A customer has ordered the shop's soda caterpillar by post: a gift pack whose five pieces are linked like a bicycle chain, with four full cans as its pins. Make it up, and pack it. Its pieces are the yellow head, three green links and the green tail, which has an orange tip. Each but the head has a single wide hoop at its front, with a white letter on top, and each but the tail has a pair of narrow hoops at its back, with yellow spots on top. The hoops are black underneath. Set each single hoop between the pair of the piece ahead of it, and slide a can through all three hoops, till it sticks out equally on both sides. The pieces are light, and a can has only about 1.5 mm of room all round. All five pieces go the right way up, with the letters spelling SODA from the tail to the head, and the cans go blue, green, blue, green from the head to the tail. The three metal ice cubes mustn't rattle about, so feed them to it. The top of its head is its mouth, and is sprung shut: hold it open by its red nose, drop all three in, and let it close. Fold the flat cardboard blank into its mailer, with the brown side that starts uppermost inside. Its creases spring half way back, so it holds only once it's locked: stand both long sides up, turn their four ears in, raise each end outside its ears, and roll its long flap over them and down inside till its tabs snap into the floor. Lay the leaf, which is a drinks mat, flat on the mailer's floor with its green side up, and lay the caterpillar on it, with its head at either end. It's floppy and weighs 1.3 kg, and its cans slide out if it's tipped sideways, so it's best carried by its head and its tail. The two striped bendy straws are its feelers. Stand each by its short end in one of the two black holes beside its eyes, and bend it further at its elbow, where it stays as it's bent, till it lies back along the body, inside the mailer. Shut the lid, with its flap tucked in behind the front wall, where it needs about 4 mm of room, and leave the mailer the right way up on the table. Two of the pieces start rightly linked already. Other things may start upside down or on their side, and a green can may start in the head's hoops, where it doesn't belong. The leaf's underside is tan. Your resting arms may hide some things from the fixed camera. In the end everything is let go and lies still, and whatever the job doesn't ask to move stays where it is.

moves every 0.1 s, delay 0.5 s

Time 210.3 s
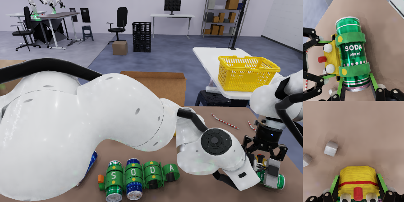C533 R607648359489596474592500462075e604511283 L589646351557576530468555423053e460544301

L499500500500501501514
L499500499500501501511
L499500499500500501511
L501498500
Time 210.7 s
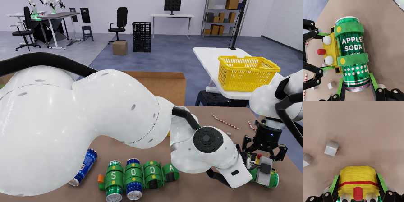C533 R607648359489596474592500462075e604511283 L585646352557577530468555423053e459543301

L502497501493500503500
L502498501485500506500
L502498501481501508500
L503499500480502507500
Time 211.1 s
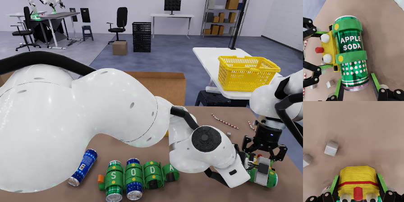C533 R607648359489596474592500462075e604511283 L584647352556577530467554423064e457542304

L505501496481502507500
L505499498481501507500
L504497499482501508500
L505497499482501507500
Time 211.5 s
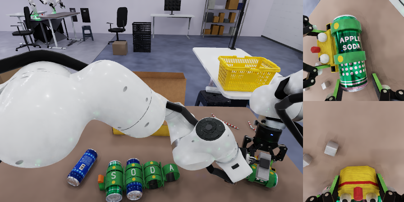C533 R607648359489596474592500462075e604511284 L583647353550585518465538415064e454543312

L504497501489501504500
L503497502497501500500
L502496501
L500496501
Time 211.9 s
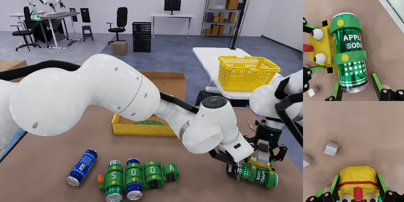C533 R607648359489596474592500462075e604511284 L584648351541591496461513409064e451548323

L500496504500500500460
L500496503500500500460
L500496502500500500460
L500498500500500500460
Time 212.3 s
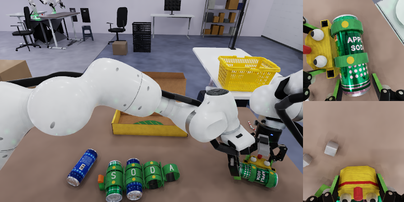C533 R607648359489596474592500462075e604511284 L585648351536592483460499408064e452553327

L500498500500500500460
L500498500500500500460
L498498501
L495497502
